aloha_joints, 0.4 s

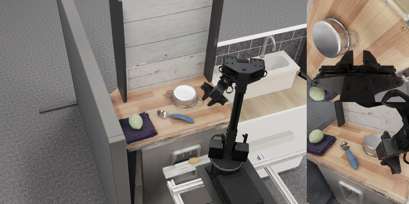R joints -28 5 41 39 44 171, 268 -69 50, 32 31 -89, -66 -60 -45, 22. Camera -561 416 978, 67 -23 -71, -33 -95 0
[-0.481, 0.083, 0.707, 0.673, 0.765, 2.980, 0.38]

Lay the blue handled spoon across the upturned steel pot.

[-0.278, -0.031, 0.720, 0.378, 0.765, 2.901, 0.40]
